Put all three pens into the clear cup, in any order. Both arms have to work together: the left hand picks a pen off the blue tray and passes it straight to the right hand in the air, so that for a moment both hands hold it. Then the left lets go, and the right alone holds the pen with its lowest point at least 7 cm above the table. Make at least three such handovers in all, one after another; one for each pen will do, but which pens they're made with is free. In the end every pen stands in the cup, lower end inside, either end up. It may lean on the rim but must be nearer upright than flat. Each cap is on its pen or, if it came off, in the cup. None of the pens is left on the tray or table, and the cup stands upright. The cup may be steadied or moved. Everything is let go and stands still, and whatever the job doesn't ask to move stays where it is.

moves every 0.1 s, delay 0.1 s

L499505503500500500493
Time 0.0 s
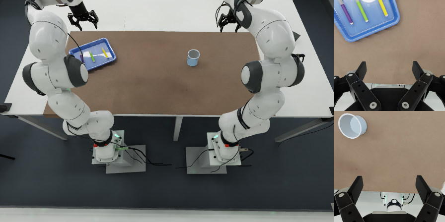C566 R592692466497600494600503503088e602638352 L386689465504600498599496512088e398639349

L498511506500500500493
L496527516500497500486
L493542526500494501493
L490559536500490501486
L488569542500487502493
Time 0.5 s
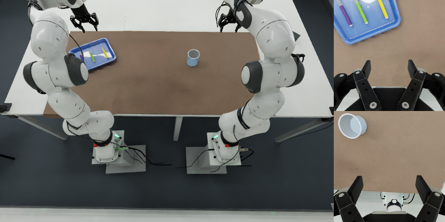C566 R592692466497600494600503503088e602638352 L386696469505600498599496515073e397640352

L487574544500485503486
L486574545500484503493
L486573543500484504486
L486571543500484504493
L487571541501484504487
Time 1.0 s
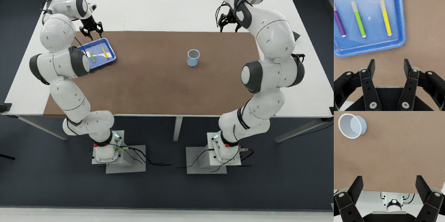C566 R592692466497600494600503503088e602638352 L382721483505600499595496530058e394645365

L487571541501484504493
L488568538501486504491
L489565534500487504500
L492555527500491504500
L494547522501495504500
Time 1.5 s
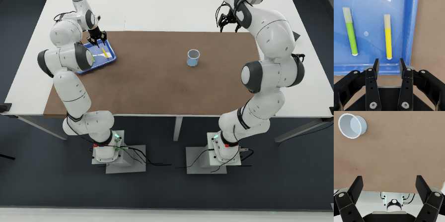C566 R592692466497600494600503503088e602638352 L378752495504600499587497549042e391655380

L496532516501497504500
L496520511501498504500
L496508508501499504500
L496501507501499504500
L496498507501499504500
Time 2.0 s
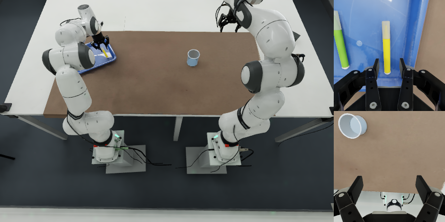C566 R592692466497600494600503503088e602638352 L378764498503600499586498551042e390660386

L496498506501499504500
L496499506501499504500
L496499505501499504500
L497500505
L499500504
L499501503
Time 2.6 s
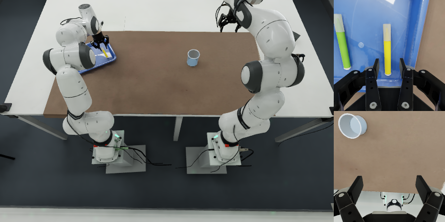C566 R592692466497600494600503503088e602638352 L377763499500600500586500551042e391660386

L499502502
L499502501
hold
hold
hold
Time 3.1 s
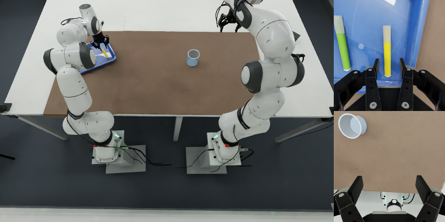C566 R592692466497600494600503503088e602638352 L377764500499600500586501552042e391660387

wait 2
L499506499
L497512499
L497520499
L496525498
L497525497
L498523496
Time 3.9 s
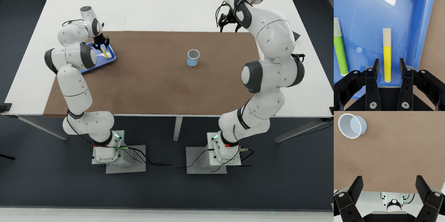C566 R592692466497600494600503503088e602638352 L376769501499600500585501552042e391662388

L499516496
L499510495
L499505495
L499502495
L499500494
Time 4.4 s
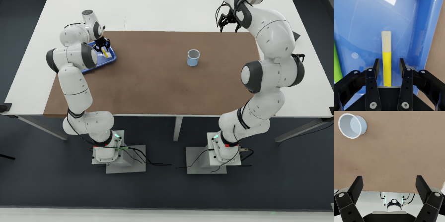C566 R592692466497600494600503503088e602638352 L376774501500600500585501552042e390664390

L499500494
L499500494
L499500494
L499499495500500499460
L499498496500500499460
L500496496500500499460
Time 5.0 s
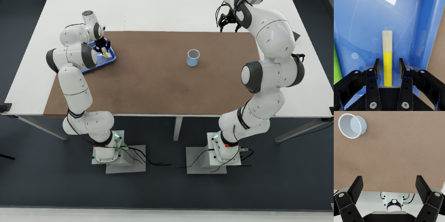C566 R592692466497600494600503503088e602638352 L376775501499600500585501552032e390664390

L501496497500501499476
L502497497500501499485
L502498498500501499485
R493500501 L502499500500501499485
R487501501 L502500500
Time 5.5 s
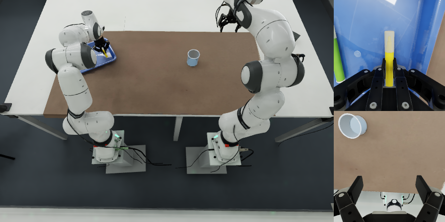C566 R592692466497600494600503503088e601638352 L376774500499600500585501552015e390663389

R468502503502496502493 L502494501
R450504505504493503493 L501487501
R431505508508486507490 L502467500499498498490
R418507509511481511500 L502449499497495496490
R413507508513476513493 L507433496493487490490
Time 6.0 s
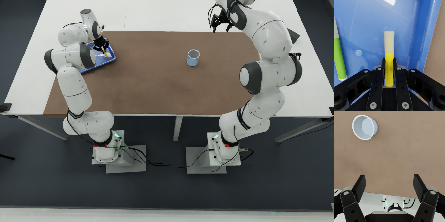C566 R577693468494600498599506513079e600638352 L376770500500600500586500552015e390662388

R415507505514473513500 L512425495490479484490
R416505503514472514493 L522427492487474480490
R417504501514472514500 L530433490486471479490
R418503501515472514493 L542447485485471478490
R417503502515472514500 L552457480485470478490
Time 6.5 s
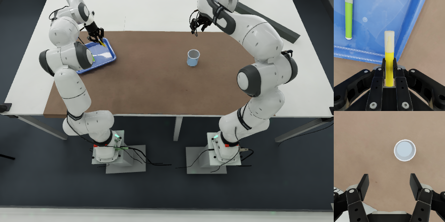C566 R543696471477597509586516548071e596639351 L382743495522597491568491572015e388658384

R416504504515472514493 L561468475485471478490
R415505506515472514500 L565475471484471478490
R414506509514472514493 L569481468484471478490
R414507510514472514500 L571484467483471478490
R413507512514472514493 L574487469484472479490
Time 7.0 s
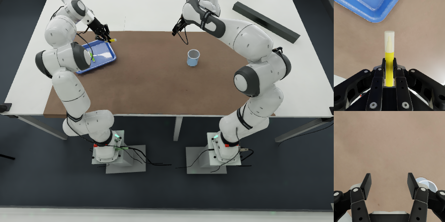C566 R512698472457589515559516579062e593640354 L405732487553584489536490593015e389654378

R411506514514472515500 L577489474486472481490
R410507515514472515495 L575493480490479488490
R409509516514472516500 L572496484493487493490
R410515516513474515500 L556496490496493497490
R411519517511477514500 L542496495498495499490
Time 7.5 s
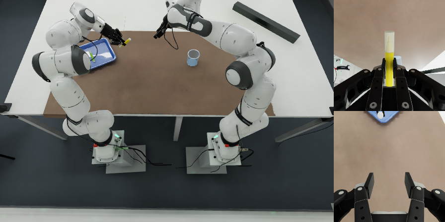C566 R483703473441580511528508596055e587645365 L429729479569572493512498599015e393647369

R419526516507485511500 L523496500498496499490
R425530516504491508500 L511496503498496499490
R439529515503496506500 L506495504498496498490
R451527513503498503500 L505495505499496498490
R466518512503499502500 L504495505499496498490
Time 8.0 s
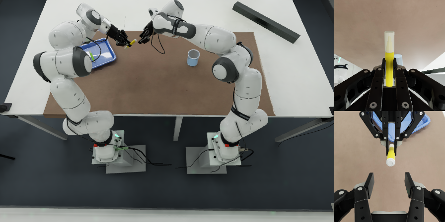C566 R454717475431572504508502600055e576659381 L439729477569572493511499599015e396646367

R478510511 L504495505499496498490
R488502511 L504496504499497499490
R494498510 L503497502
R496496508 L502498501
R497496507 L502499501
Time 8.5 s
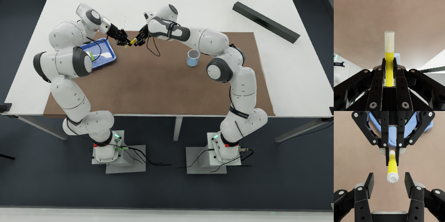C566 R447721476429571503506502600055e571665385 L440728478570571495507500600015e396646367

R497497506
R497498505
R497500503
R498501502
R499501501
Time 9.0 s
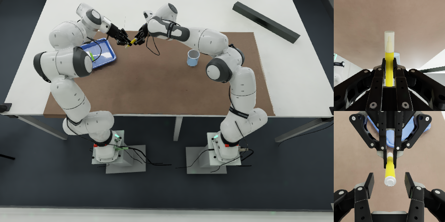C566 R446720478430571505506500600055e571666385 L440728478570571495507500600015e396646367

hold
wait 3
R500498499
R499497499
R497496499
R497495499
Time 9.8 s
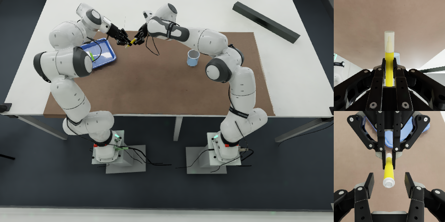C566 R446720478429571505507500600055e570666386 L440728478570571495507500600015e396646367

R497497499
R499499499
hold
hold
R500501499499500499460
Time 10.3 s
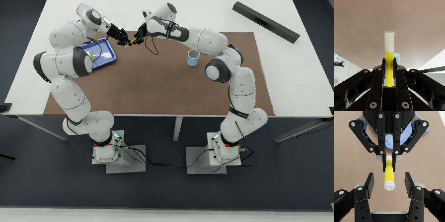C566 R445719478429571506508499600055e570666385 L440728478570571495507500600015e396646367

R500501499499499500460
R500500499499499500460
R500500499499499500461
R500500499499499500476
R500500499500500500483
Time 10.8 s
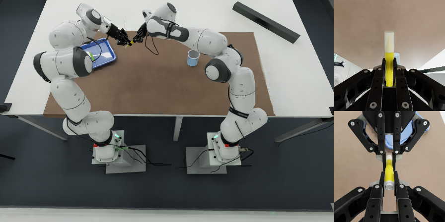C566 R445719478430571505508500600017e570667386 L440728478570571495507500600015e396646367

R500500499500500500483
R500500499500500500483
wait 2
L500500500500500500527
R500499499 L500500500500500500527
R500500499 L500500500500500500527
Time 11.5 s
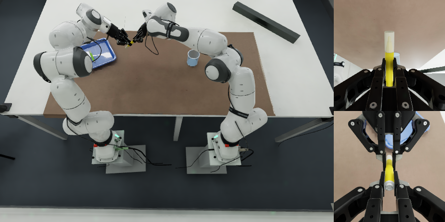C566 R445719478430571505507500600017e570667386 L440728478570571495507500600021e396646367

L500500500500500500516
R505495499 L495496501
R510490499 L491491501
R528482498 L475481502500502501500
R546474498500500498490 L460473503501503501500
